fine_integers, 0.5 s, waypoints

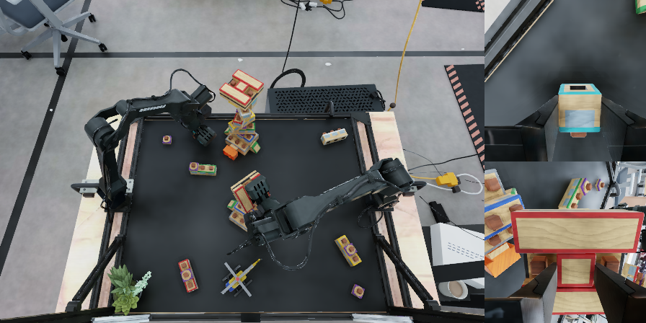R -24 -18 171, 65 46 -60, 47 38 80, 31. L 273 190 36, 12 -12 -99, -71 -71 0, 31. Camera -295 17 1010, 41 0 -91, 0 -100 0
-2370,-1837,17093,11067,22269,10885,3078,27303,19002,3562,28369,-11764,2374,3106

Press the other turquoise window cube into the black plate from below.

-2341,-1806,17064,11046,22277,10854,0,27364,19024,6341,28337,-11694,2373,0
